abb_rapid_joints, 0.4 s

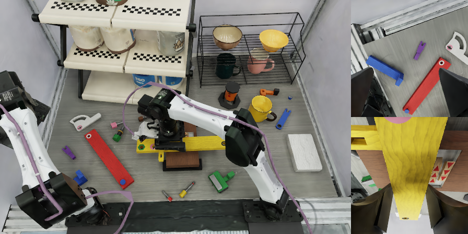R joints 56 127 116 -84 1 -34, 225 3 104, -5 -6 -100, 100 0 -5, 50. L joints 31 73 82 -70 -22 -34, 204 481 250, 19 54 -82, 95 -32 0, 103. Camera -193 21 953, 53 0 -85, -2 -100 -1
T_ROB_R: MoveAbsJ [56.3,126.8,115.7,-84.0,0.8,-33.6], vmax, fine, tool0;
T_ROB_R: g_MoveTo 50.0;
T_ROB_L: MoveAbsJ [30.9,72.9,82.0,-70.3,-22.0,-33.8], vmax, fine, tool0;
T_ROB_L: g_MoveTo 102.8;

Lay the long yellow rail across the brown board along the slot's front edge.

T_ROB_R: MoveAbsJ [56.0,125.5,113.4,-79.4,1.0,-34.5], vmax, fine, tool0;
T_ROB_R: g_MoveTo 8.7;
